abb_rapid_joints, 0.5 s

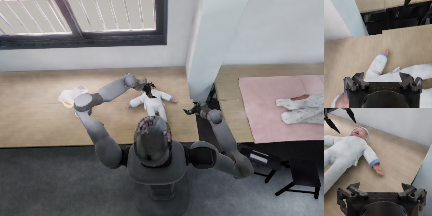R joints -76 40 27 111 31 -36 -28, 480 -236 141, 63 49 -60, 62 -78 0, 102. L joints -22 -51 77 -79 -50 18 41, 588 21 185, 18 -59 -79, -98 -4 -19, 89. Camera -182 -37 1406, 46 1 -89, -2 -100 -2
T_ROB_R: MoveAbsJ [-75.9,39.7,26.5,111.1,30.8,-35.9,-27.9], vmax, fine, tool0;
T_ROB_R: g_MoveTo 101.8;
T_ROB_L: MoveAbsJ [-21.7,-51.3,77.3,-78.7,-49.6,18.1,40.7], vmax, fine, tool0;
T_ROB_L: g_MoveTo 88.9;

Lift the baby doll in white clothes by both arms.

T_ROB_R: MoveAbsJ [-58.3,38.9,11.0,100.3,28.7,-32.8,-34.1], vmax, fine, tool0;
T_ROB_L: MoveAbsJ [-19.6,-39.8,73.6,-84.8,-50.7,18.9,40.9], vmax, fine, tool0;
T_ROB_L: g_MoveTo 97.1;
